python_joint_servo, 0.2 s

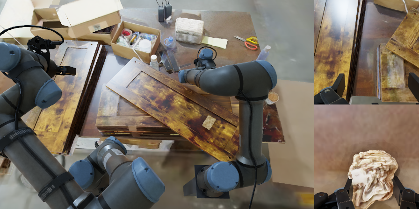R joints -79 -134 -96 -40 90 11, 660 -300 13, 0 0 -100, 0 -100 0, 57. L joints -44 -54 -111 -84 70 41, 376 372 525, 48 1 -88, 1 -100 -1, 88. Camera -103 -38 1174, 46 2 -89, 1 -100 -2
right.servo_j([-1.371, -2.346, -1.669, -0.699, 1.578, 0.185])
right.gripper.move(0.057)
left.servo_j([-0.770, -0.950, -1.933, -1.460, 1.229, 0.719])
left.gripper.move(0.088)

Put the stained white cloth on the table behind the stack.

right.servo_j([-1.370, -2.353, -1.669, -0.693, 1.578, 0.185])
right.gripper.move(0.018)
